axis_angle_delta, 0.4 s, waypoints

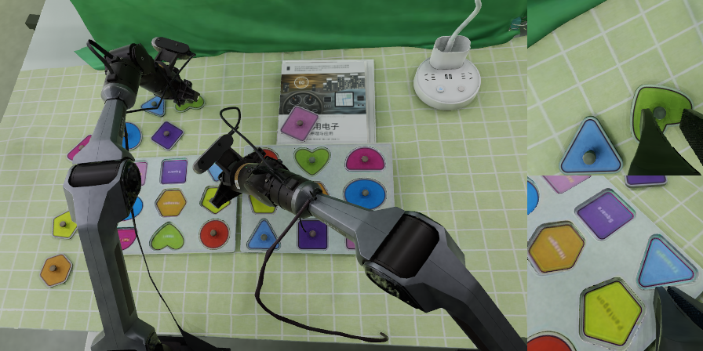R 366 193 26, 38 51 -77, 80 -59 0, 4. L 564 310 35, 32 -16 -93, -41 -91 1, 30. Camera 1 -5 837, 41 13 -90, 6 -99 -12

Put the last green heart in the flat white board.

right position: -0.2 -0.5 -0.9; rotation: -0.61 0.73 -0.32 1.6; gripper: 0.4
left position: 0.4 -0.1 0.0; rotation: 0.60 -0.76 -0.27 1.2; gripper: 3.2
